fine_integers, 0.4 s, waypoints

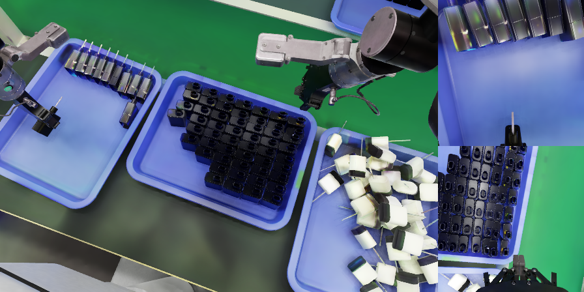R 513 -162 207, 18 32 -93, 96 15 24, 0. L 331 378 69, -1 1 -100, -19 -98 0, 23. Camera 156 -113 763, 33 11 -94, 32 -95 0
51289,-16231,20719,-19278,-23237,-5666,0,33131,37785,6895,-31207,3032,241,2274

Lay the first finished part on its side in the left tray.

51289,-16227,20720,-19286,-23231,-5672,0,33022,38003,3908,-31082,2757,2102,0
